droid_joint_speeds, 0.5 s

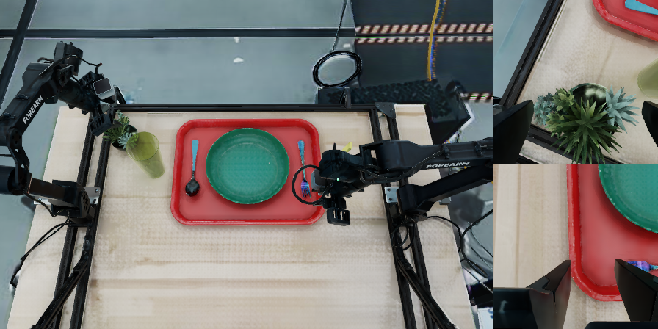R joints 1 65 54 -51 0 2, -2 -188 170, 0 48 -88, 100 -3 -2, 32. L joints 84 77 62 -61 23 59, 254 360 163, 18 -41 -89, -93 -38 -1, 79. Camera -327 -13 1060, 42 0 -91, 0 -100 0

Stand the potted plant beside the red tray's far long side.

[-0.02, -0.21, -0.02, -0.16, 0.00, -0.02, 0.58, 0.20, -0.15, -0.10, -0.10, 0.11, 0.13, 0.01]
